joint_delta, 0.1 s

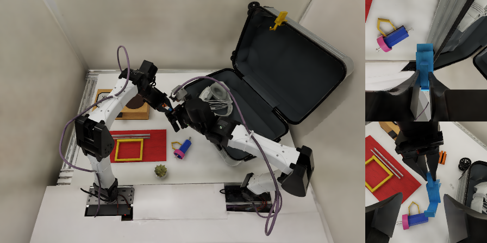R joints 55 76 69 -18 14 0, 263 12 276, 70 59 -41, 68 -73 11, 68. L joints -25 108 106 -70 24 -71, 323 42 218, 9 -49 -87, 64 -64 42, 12. Camera -180 5 950, 52 -2 -86, -2 -100 2

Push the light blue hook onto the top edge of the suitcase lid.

R523510468486581430501 L500500500500500500488
